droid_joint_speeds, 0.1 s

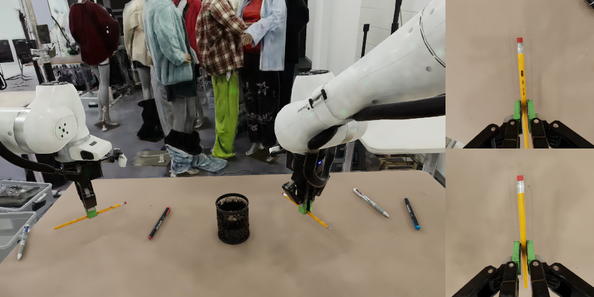R joints 8 11 13 -120 -4 131 -6, 538 -209 60, 0 0 -100, 51 -86 0, 6. L joints -21 6 15 -126 -2 132 49, 536 352 63, -1 0 -100, -81 -58 1, 6. Camera -140 -56 555, 90 6 -43, 4 -100 -6

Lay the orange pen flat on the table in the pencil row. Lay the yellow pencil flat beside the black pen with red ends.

[-0.15, -0.26, -0.01, -0.32, 0.04, 0.06, -0.80, 1.00, -0.12, -0.20, -0.13, -0.25, 0.07, 0.06, 0.24, 1.00]
